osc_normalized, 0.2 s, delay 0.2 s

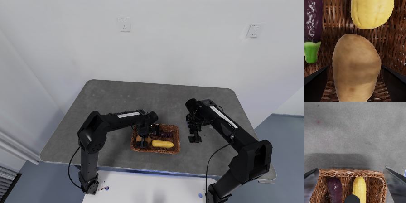R 275 -190 145, 0 0 -100, -100 -2 0, 87. L 265 75 41, -1 0 -100, -100 -3 1, 73. Camera -111 9 799, 68 4 -73, 9 -100 3

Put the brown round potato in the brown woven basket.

[0.000, 0.000, 0.000, 0.000, 0.000, 0.000, -0.99, -0.003, 0.004, 0.058, 0.000, 0.000, 0.000, -0.67]
